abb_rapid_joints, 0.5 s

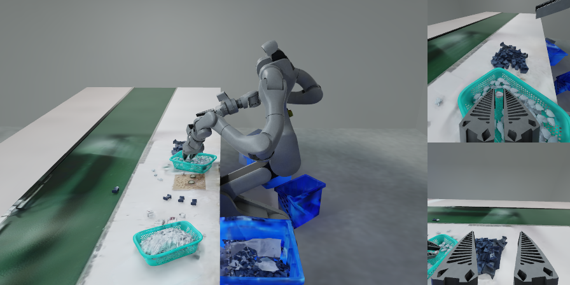R joints -142 3 8 -166 4 -24 7, 220 -249 181, 94 2 -35, 2 -100 0, 119. L joints 70 49 19 -138 -22 59 -38, 258 13 45, 27 -65 -71, -92 -38 0, 23. Base. Camera 85 1893 815, 2 -94 -34, -100 -2 0
T_ROB_R: MoveAbsJ [-142.4,3.5,7.6,-166.3,3.6,-23.9,7.2], vmax, fine, tool0;
T_ROB_R: g_MoveTo 119.4;
T_ROB_L: MoveAbsJ [69.7,49.4,19.4,-137.9,-21.8,59.3,-37.8], vmax, fine, tool0;
T_ROB_L: g_MoveTo 22.7;
Set_base [0.0,0.0,0.0];

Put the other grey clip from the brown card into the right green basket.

T_ROB_R: g_MoveTo 119.2;
T_ROB_L: MoveAbsJ [69.7,49.3,19.7,-137.2,-21.6,58.3,-37.8], vmax, fine, tool0;
T_ROB_L: g_MoveTo 36.3;
Set_base [-0.1,0.0,0.0];
